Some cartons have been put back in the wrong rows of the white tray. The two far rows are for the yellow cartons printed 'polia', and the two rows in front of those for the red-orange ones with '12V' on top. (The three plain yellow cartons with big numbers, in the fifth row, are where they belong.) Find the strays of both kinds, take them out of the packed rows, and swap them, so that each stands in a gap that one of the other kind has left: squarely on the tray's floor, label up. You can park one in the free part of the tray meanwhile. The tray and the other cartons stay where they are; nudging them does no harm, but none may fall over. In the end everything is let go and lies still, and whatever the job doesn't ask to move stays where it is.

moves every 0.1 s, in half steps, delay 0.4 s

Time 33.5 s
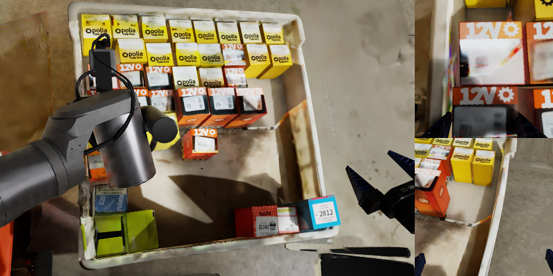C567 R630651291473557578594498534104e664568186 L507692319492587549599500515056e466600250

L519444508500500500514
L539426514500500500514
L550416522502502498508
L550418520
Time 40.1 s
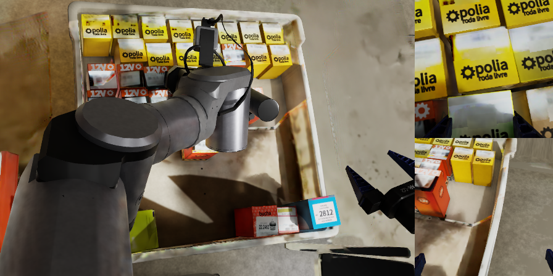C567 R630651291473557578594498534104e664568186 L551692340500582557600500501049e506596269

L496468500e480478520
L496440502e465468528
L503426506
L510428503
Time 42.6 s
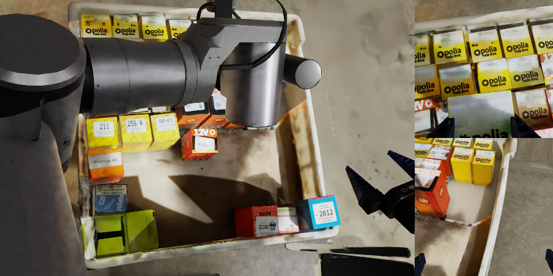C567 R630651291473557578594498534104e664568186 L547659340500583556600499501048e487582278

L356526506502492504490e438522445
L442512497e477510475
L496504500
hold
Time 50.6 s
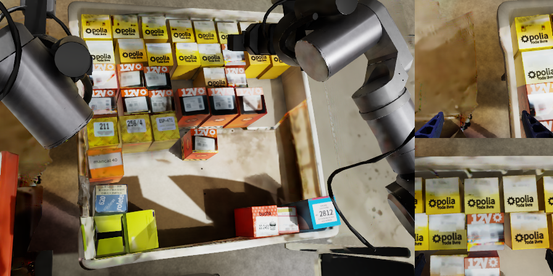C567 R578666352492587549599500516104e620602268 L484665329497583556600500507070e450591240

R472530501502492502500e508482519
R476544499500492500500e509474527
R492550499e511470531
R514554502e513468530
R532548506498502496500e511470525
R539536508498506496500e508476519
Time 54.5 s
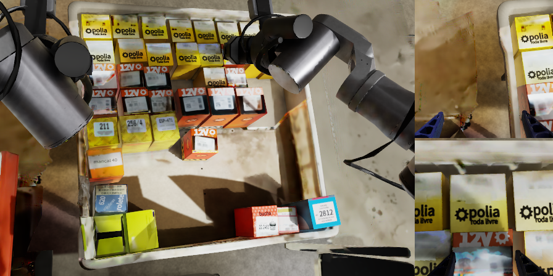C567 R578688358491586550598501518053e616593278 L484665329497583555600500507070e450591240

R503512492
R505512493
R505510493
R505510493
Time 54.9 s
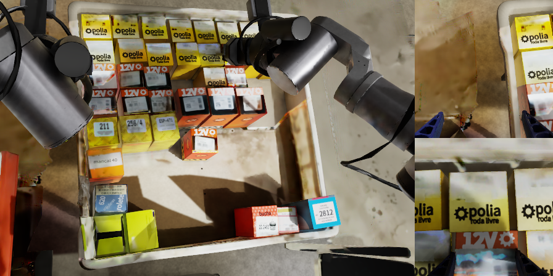C567 R578690358490586550598501518052e615593278 L484665329497583555600500507070e450591240

R505508493
R505508493
R505508493
R505508493
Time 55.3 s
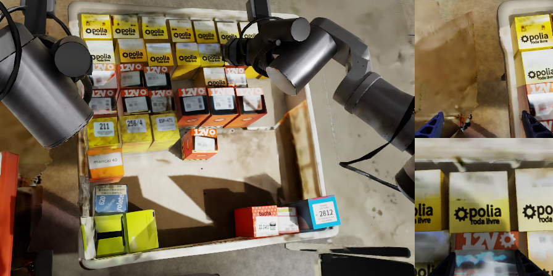C567 R578690358490586550598501518052e615594278 L484665329497583555600500507070e450591240

R505508493
R505508493
R503508494498500498509
R501510494498500498509
R501514492
R499516488
R499514488498500500480
R501512488498500500480
R501508492498500500489
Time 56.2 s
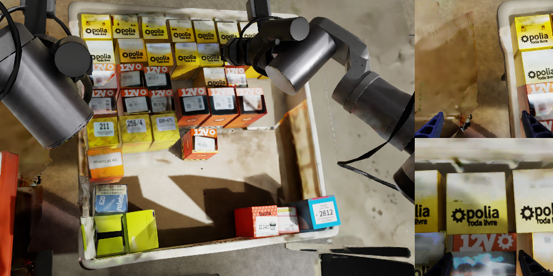C567 R578691358491586550598500518059e614594278 L484665329497583555600500507070e450591240

R503508490498502500492
R503500494498502500493
R500494498498500500493
R502462502
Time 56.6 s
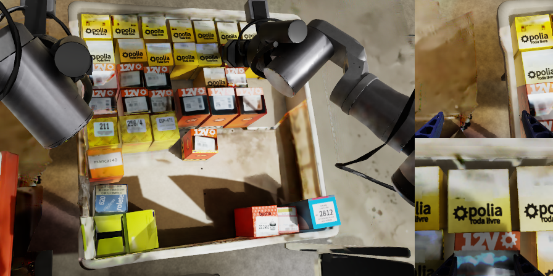C567 R578691358491586550598500518047e613594278 L484665329497583555600500507070e450591240

R502430504
R495414506
R492414503
R491414505
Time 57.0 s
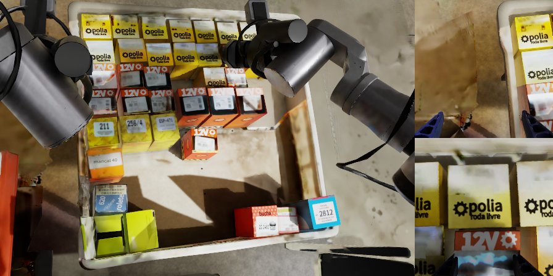C567 R578690357491587549598500517046e615593278 L484665329497583555600500507070e450591240

R493416505
R493448505
R497480506
hold
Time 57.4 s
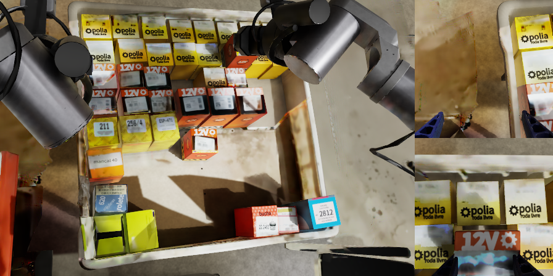C567 R579672357492587548598500517046e625589280 L484665329497583555600500507070e450591240

hold
hold
hold
R481496492e492500503
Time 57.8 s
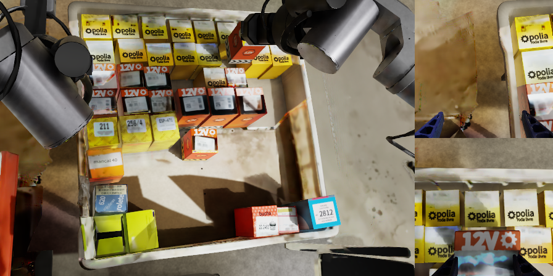C567 R578666357491587549598500518046e627586281 L484665329497583555600500507070e450591240

R432492464498500502490e471500509
R377484434e446498514
R359476416500494500504e436496515
R380474420502494498500e440496511
R425480447504494498500e461496508
R472490481e486498502
hold
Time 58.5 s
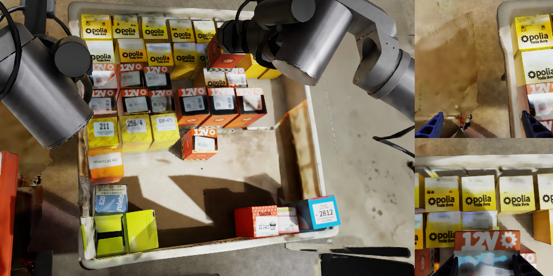C567 R558663345491587548599501517046e620586283 L484665329497583555600500507070e450591240

hold
hold
hold
R502506502
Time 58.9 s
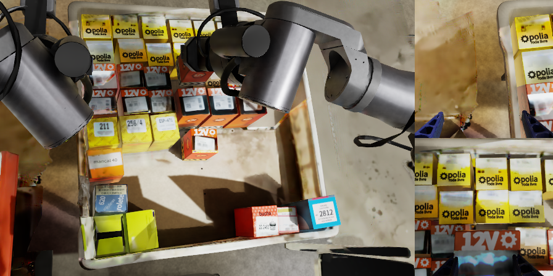C567 R549661338490587549598500519046e614585284 L484665329497583555600500507070e450591240

R504512502
R504522500
R500530500
R500532498
R502532498
R502532498
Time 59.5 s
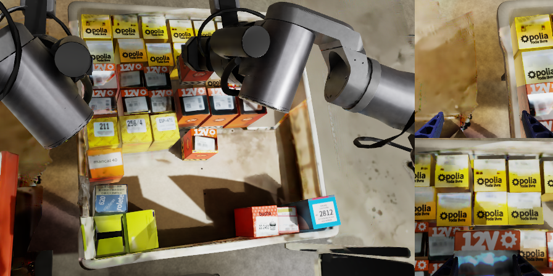C567 R549663339490586549598500519046e614586284 L484665329497583555600500507070e450591240

R500528498
R500528498
R500530500
R502532498
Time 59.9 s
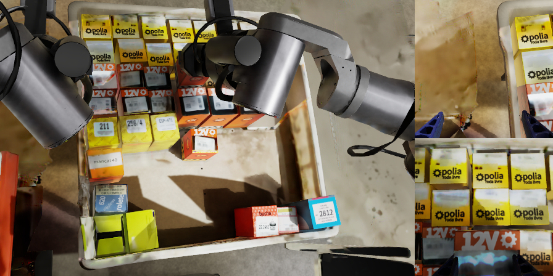C567 R549669339490586549598500519046e613588282 L484665329497583555600500507070e450591240

R500532498
R500532498
R500528498
R502528498
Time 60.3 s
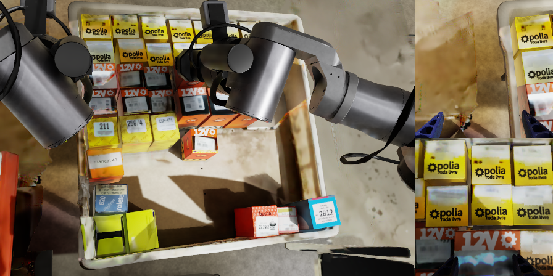C567 R549674339490586549598500519046e611590281 L484665329497583555600500507070e450591240

R500530498
R502532498
R502532498
R502530498
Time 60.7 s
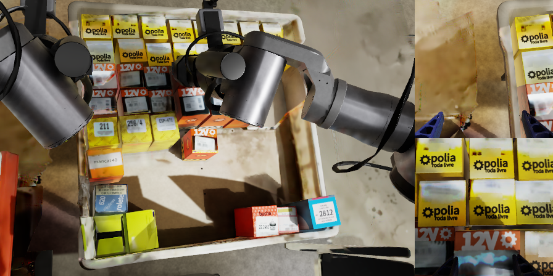C567 R549679339490586549598500519046e609592279 L484665329497583555600500507070e450591240

R500528498
R502526498e486498500
R502524498e486498500
R502514502
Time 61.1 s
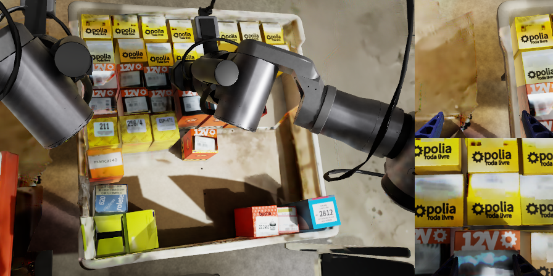C567 R549685339490586549598500519046e607594278 L484665329497583555600500507070e450591240

R498506502500500500514
R500502502500500500510
hold
hold
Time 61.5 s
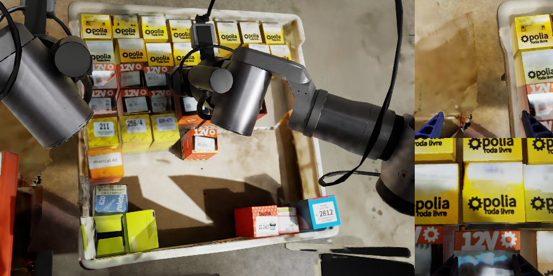C567 R549691339490587549598500519046e604594277 L484665329497583555600500507070e450591240

R498492498
R498484500
R498474500
R502466500
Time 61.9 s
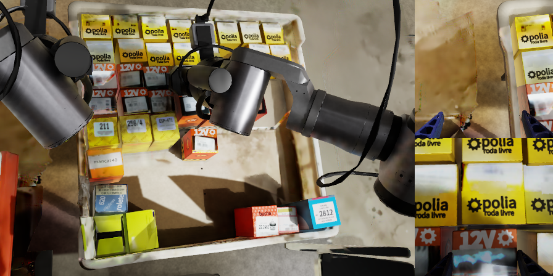C567 R550691339491587549598500519056e604594277 L484665329497583555600500507070e450591240

R508468499500500500515e524480517
R514474498500500500515e528480515
R512488497500500498508
R502498498
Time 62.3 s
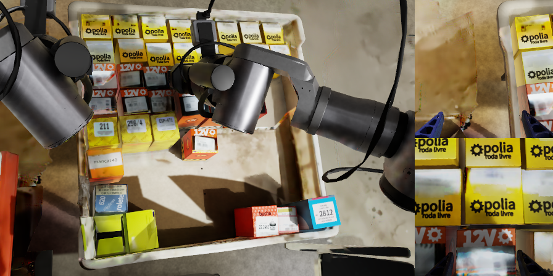C567 R550686339490587549598500519056e606593279 L484665329497583555600500507070e450591240

hold
hold
hold
hold
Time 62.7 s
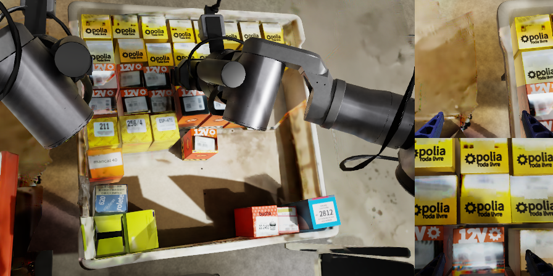C567 R551682339490586549598500519070e610590281 L484665329497583555600500507070e450591240

R521504494e523506495
R562506487498502502500e565520479
R600506485498506502500e595528464
R586502488500508500500e576522466
R535500492e532510484
R502500496
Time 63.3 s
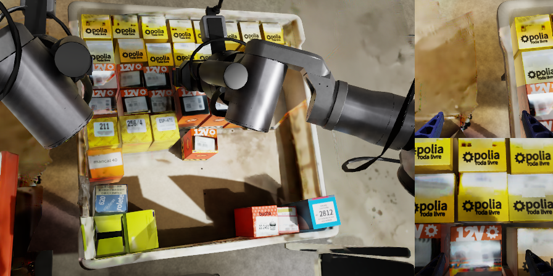C567 R557683338490587549598500519070e614592279 L484665329497583555600500507070e450591240

hold
hold
hold
R500500502500500500477
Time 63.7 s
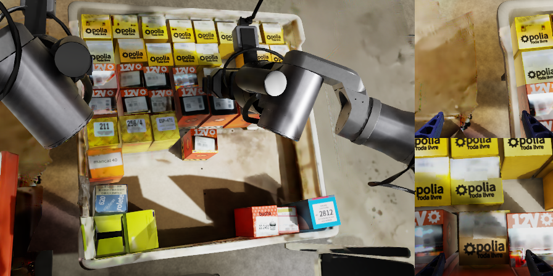C567 R567683337492587549599500516070e625595275 L484665329497583555600500507070e450591240

R497502506500500500477
R495502509500500500488
R495500509
R497500508
R497502506
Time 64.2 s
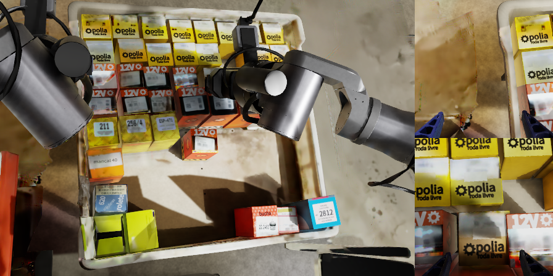C567 R567683337492587549599500516054e624595275 L484665329497583555600500507070e450591240

R495502507
R495504507
R495504507
R497502506
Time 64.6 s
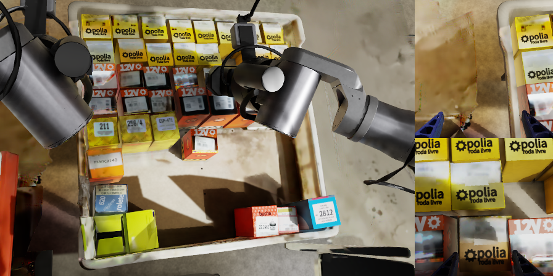C567 R567684338492587549599500516048e623595275 L484665329497583555600500507070e450591240

R498502504
R498506504
R498508504
R498508504
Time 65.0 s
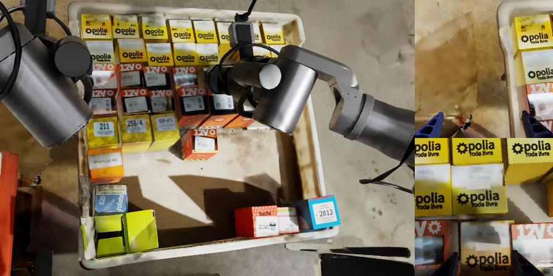C567 R566685339492587549599500516048e621595276 L484665329497583555600500507070e450591240

R500504502
R500504502
R500508502
R500508500
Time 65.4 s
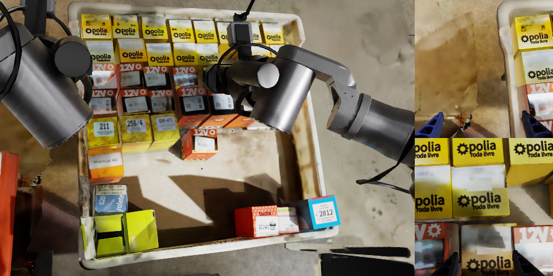C567 R566686340492587549599500515048e620595276 L484665329497583555600500507070e450591240

R500508498
R500510498
R500512498
R500508498
